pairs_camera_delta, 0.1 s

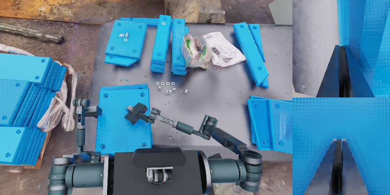R -136 85 1325, -58 -21 78, 66 -69 30, 0. L -372 141 1338, 19 39 90, 98 -11 -16, 0. Camera 1396, 1 -36 -93

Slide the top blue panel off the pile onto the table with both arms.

R: position x=+4 y=+0 z=+1 rotation rx=+0.1 ry=+0.0 rz=+0.1 | L: position x=+5 y=-1 z=-1 rotation rx=+0.3 ry=+1.0 rz=+0.0
